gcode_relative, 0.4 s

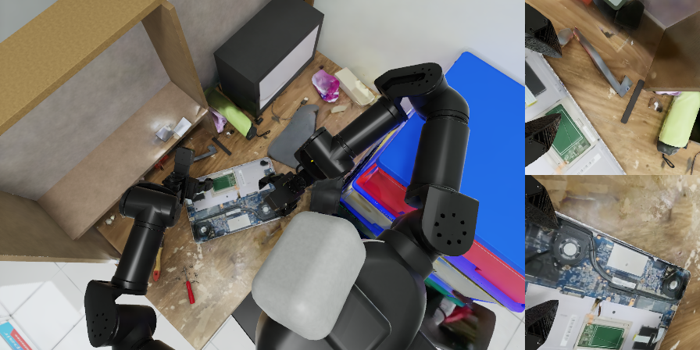R 305 -117 53, 22 42 -88, 97 -8 21, 88. L 528 9 59, 29 -41 -87, -84 -54 -3, 71. Camera 152 40 1092, 22 -19 -96, -66 -75 0

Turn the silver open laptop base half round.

T1 G91 G1 X-4.5 Y21.7 Z-1.2 A1.1 B-0.3 C-2.0 S88.8
T2 G91 G1 X-3.3 Y-2.9 Z-1.5 A1.6 B2.2 C-4.6 S78.8
